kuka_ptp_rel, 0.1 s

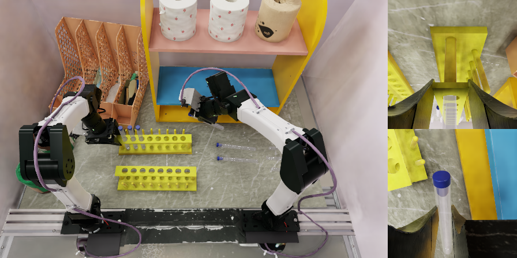R joints 31 96 76 -34 -20 -44, 342 -59 155, 31 58 -75, 95 -21 23, 13. L joints 0 96 66 -60 8 -90, 289 251 79, -1 -13 -99, 100 2 -1, 37. Camera -187 2 942, 52 -4 -85, -2 -100 4

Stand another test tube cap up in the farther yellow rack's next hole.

R: PTP_REL {A1 1.74, A2 -0.88, A3 -2.18, A4 9.03, A5 -0.99, A6 5.87}
R: GRIP(0.0)
L: GRIP(17.7)
